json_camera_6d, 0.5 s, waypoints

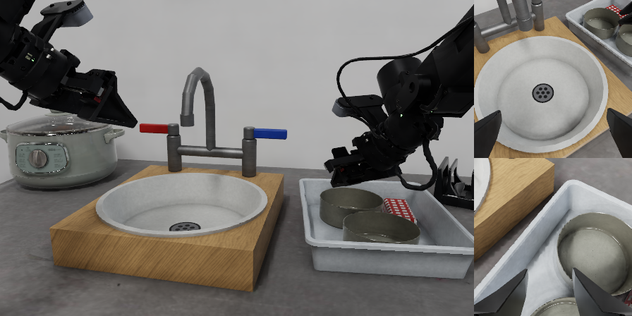R 180 38 659, -32 49 81, 89 -13 43, 37. L -169 -55 526, 53 42 74, 74 20 -65, 87. Camera 311, 0 -97 -26
{"right": {"position": [0.180, 0.038, 0.659], "rotation": [-0.321, -0.861, 0.395, 0.892, -0.134, 0.432], "gripper": 0.037}, "left": {"position": [-0.169, -0.055, 0.526], "rotation": [0.421, -0.884, 0.204, 0.737, 0.202, -0.645], "gripper": 0.087}}

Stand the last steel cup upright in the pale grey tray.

{"right": {"position": [0.196, 0.017, 0.550], "rotation": [-0.170, -0.932, 0.321, 0.960, -0.084, 0.266], "gripper": 0.088}, "left": {"position": [-0.170, -0.055, 0.526], "rotation": [0.421, -0.884, 0.204, 0.737, 0.202, -0.645], "gripper": 0.088}}
